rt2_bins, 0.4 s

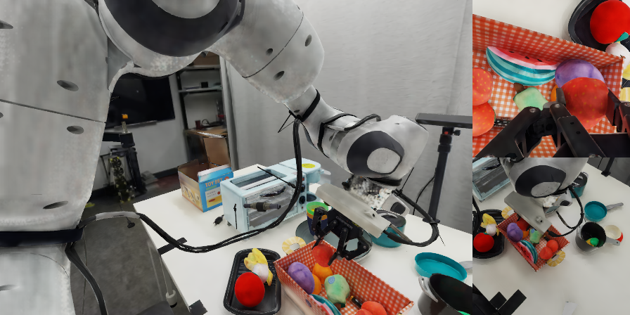R 517 13 166, -33 32 -89, -7 93 36, 42. Camera 104 -282 570, 52 81 -28, 82 -56 -10

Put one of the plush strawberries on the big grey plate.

0 202 179 127 97 84 181 248
